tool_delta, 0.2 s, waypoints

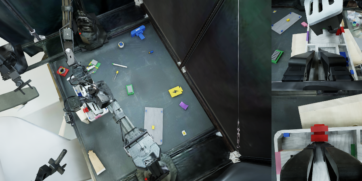R -234 882 182, -41 87 -26, -48 4 88, 6. L -230 875 278, 40 58 -71, -87 0 -49, 7. Camera 1037, 0 95 30, 100 0 0

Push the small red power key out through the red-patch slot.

R517501493498502497499 L500500500500500500493
